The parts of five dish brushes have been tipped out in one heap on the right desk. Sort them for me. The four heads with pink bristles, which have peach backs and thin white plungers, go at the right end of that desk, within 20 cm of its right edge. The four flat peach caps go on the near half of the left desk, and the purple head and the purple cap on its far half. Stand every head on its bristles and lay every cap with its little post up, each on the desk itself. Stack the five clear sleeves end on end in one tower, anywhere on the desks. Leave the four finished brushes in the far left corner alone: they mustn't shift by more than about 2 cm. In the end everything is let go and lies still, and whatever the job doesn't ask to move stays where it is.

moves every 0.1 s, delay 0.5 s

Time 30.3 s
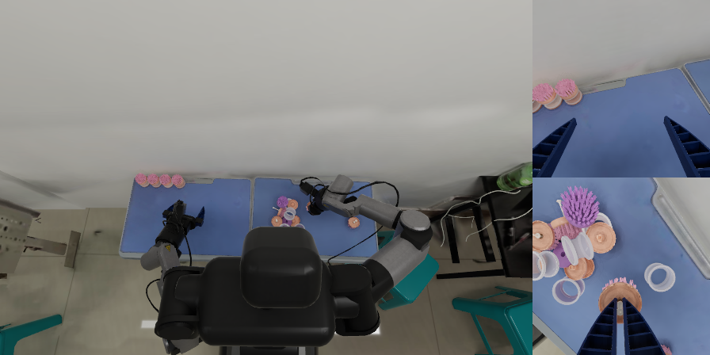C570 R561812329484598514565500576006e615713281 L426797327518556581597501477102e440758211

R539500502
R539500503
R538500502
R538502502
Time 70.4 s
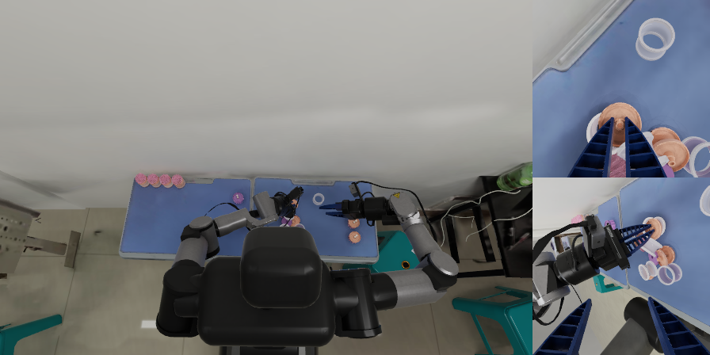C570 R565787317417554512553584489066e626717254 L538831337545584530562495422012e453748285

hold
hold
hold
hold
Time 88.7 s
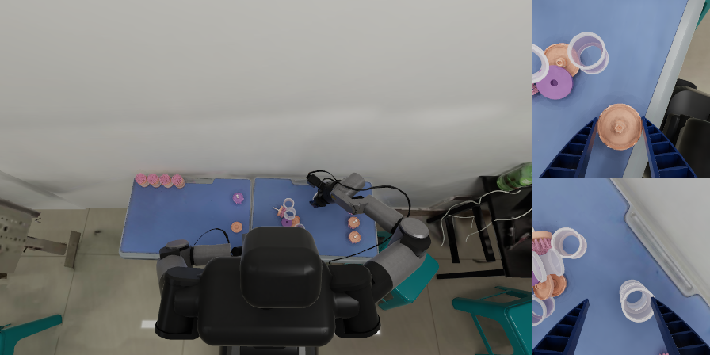C570 R563816342477595522564498577072e613721279 L525831289547587518536500407051e430756266

R475501492496497492500 L473501503499498499490
R463500493497495492500 L463504505500497500490
R478500497499496495500 L479501502
R479500496498497495500 L479502501500498500490
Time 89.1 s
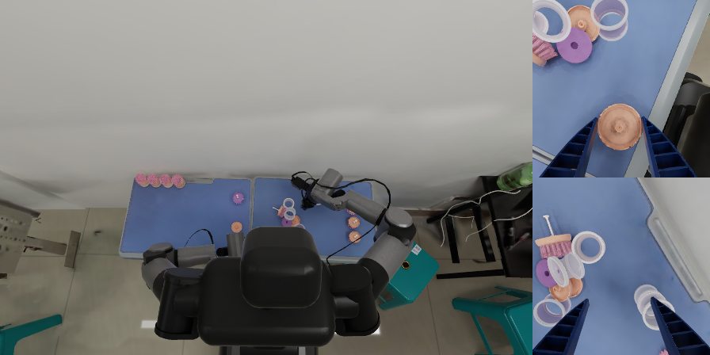C570 R553816339488598516559494581072e604723287 L511831291545587520539501408051e418752262

R476501494496497491500 L473501503
R465500493496495491500e455492524 L462503503499497501490
R479499496498497495500e473486518 L478501502e488492489
R487499500499496494500 L479502501500498500490e489493488
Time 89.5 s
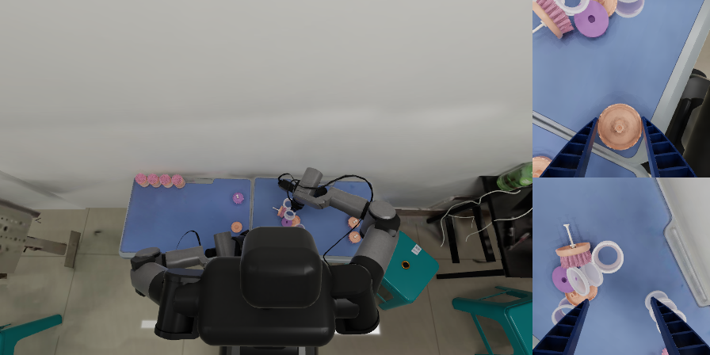C570 R543816336497599512554491583072e593725293 L500832292545587521542501409051e410748258

R487501498497496491500 L473502502500497499490
R480501496496495491500 L466504503
R487500498498497494500e471487510 L478503502500498500490
R487503498499499497500e477486508 L486506501
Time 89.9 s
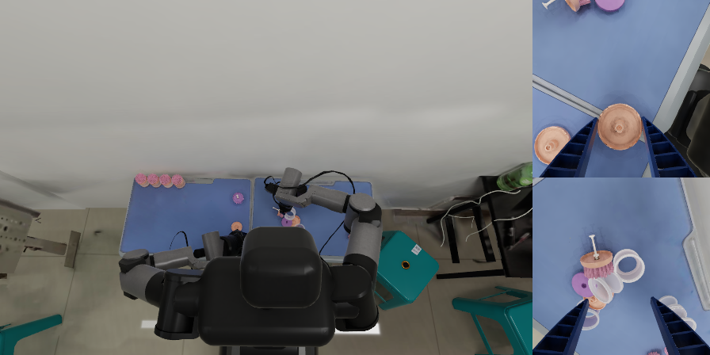C570 R533816332507600507550490586072e580725299 L489833293544587522544501410051e403742256

R488504501501499497500 L489508500
R485505498 L488509500
R488505497500499499500 L491507499
R490504499e484491503 L494505499
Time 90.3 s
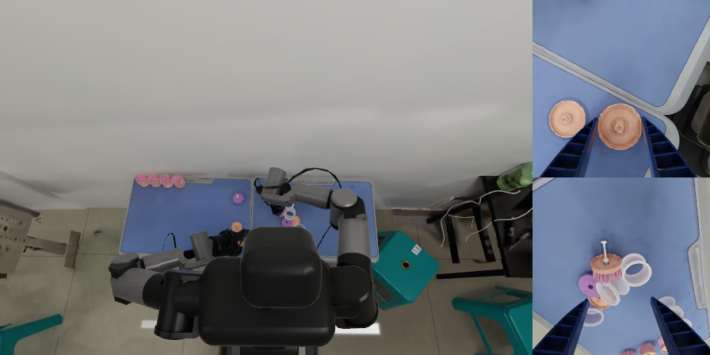C570 R527816330517598503545489589072e567723303 L478833294544586524547500412051e398737252

R492503499e485488504 L495504499
R498500504 L497503498
L499504499
L501505498
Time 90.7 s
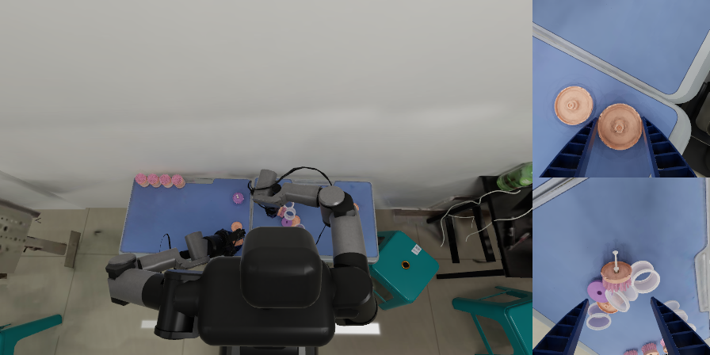C570 R522818329520598503544488589072e560720304 L473836295544586525548500412051e397736252

Re494492503 L502506498
Re494490503 L502506498
R501499503 L501506498
L502503498
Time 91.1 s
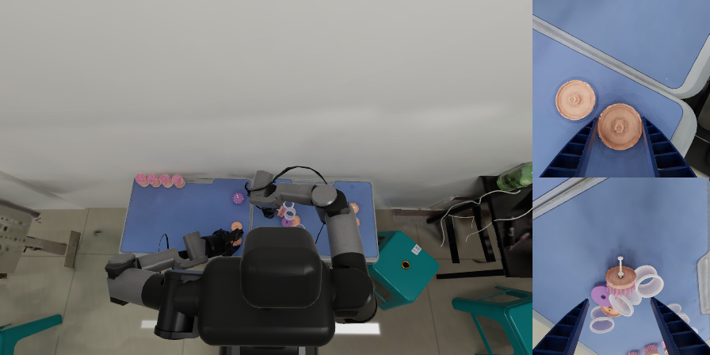C570 R520819329521598503543488589072e555718305 L471838295544586525548500412051e397735252

L502501498500500500516
L502501498500500500516
L502501498499500500514
L502500499
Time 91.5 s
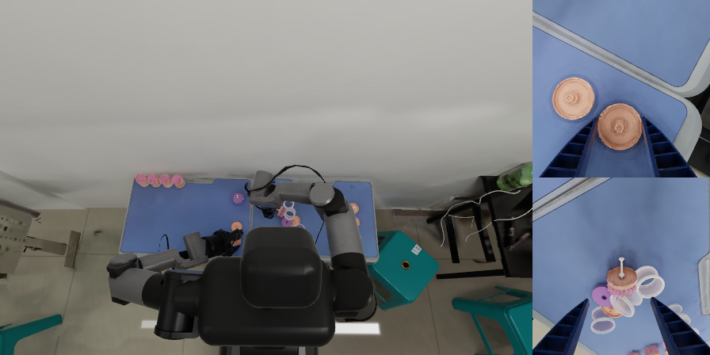C570 R520819328521598503543488589072e554716305 L471840295544587525548500412051e397736252

L502500499
L501501497
L502501497
L502500497
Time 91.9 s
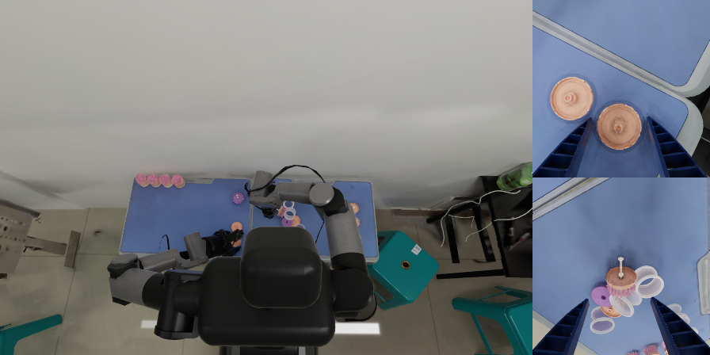C570 R520819329521598503543488589072e554715305 L471840295543587524548501412064e398737252

L502500498
L501501498
L501501498
L501501498
L501500498
L502500498
L502500498e500502495
L501500498
L502500498
L502500498
L502500498
L502500498
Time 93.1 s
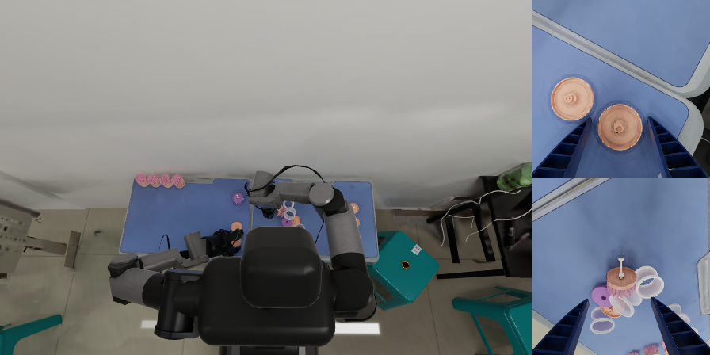C570 R520819329521598504543488589072e554715305 L471840295543587524548500412065e398737252

L502500499
L502500499
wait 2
R509502493499501502500 L500494499
R518504485499501504500 L499488498
R527506479499502505500 L496482498
R528507475499502506500 L496480498
R524506479499502505500 L496483499
R523506478499502505500 L497492499
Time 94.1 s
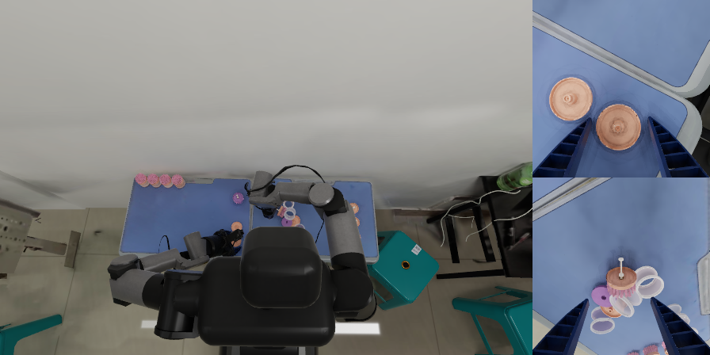C570 R520819328520598503543488589072e556715305 L472840295544587524548500412065e398737251

R522505478499502505500 L498499499
R524506478498502504500
R513503488499501503500
R511502490499501502500
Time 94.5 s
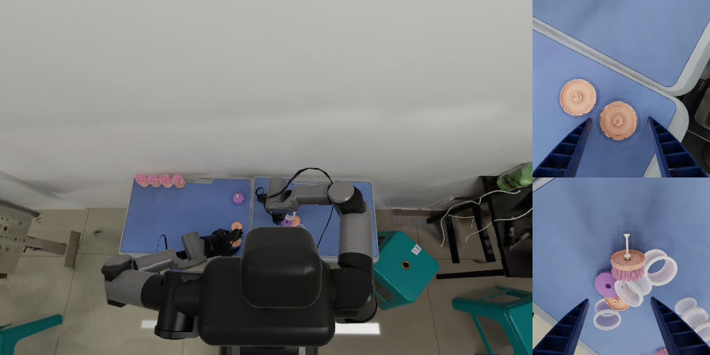C570 R529821321513599503547492588072e571714306 L471833294544587524548500412065e395733251

R510502490500501503500
R512503489
R510503490499501502500
R507502493e513504492
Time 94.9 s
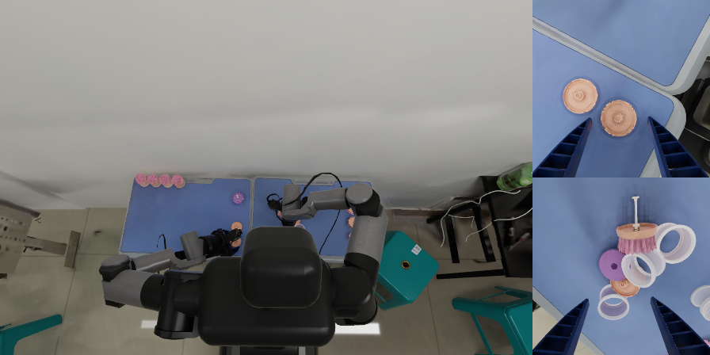C570 R538823314506600501550496587072e583713303 L471832294544587524548500412065e394732250

R507502494e511505493
R504501494500500501500
R505501495
R505501496500501501500
